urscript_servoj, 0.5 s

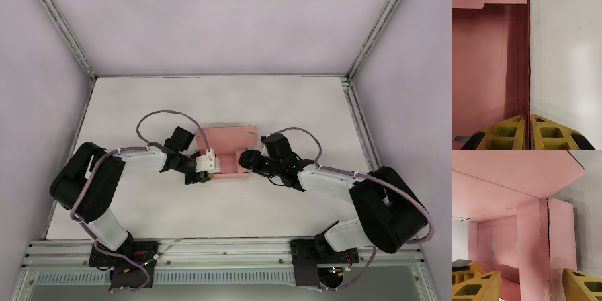R joints 32 84 32 7 -14 48, 286 -81 62, 46 57 -68, -2 -76 -65, 45. L joints -30 100 47 -13 35 51, 251 46 28, -1 -66 -75, -100 -1 1, 1. Camera -112 -3 852, 49 -1 -87, -1 -100 0
servoj([0.5534, 1.4649, 0.5650, 0.1208, -0.2356, 0.8442]) # right
rq_move(132) # right
servoj([-0.5303, 1.7382, 0.8183, -0.2281, 0.6090, 0.8843]) # left
rq_move(251) # left

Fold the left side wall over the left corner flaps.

servoj([0.5474, 1.4988, 0.5493, 0.1472, -0.2130, 0.8016]) # right
rq_move(136) # right
servoj([-0.5400, 1.7407, 0.8297, -0.2325, 0.5993, 0.8753]) # left
rq_move(255) # left
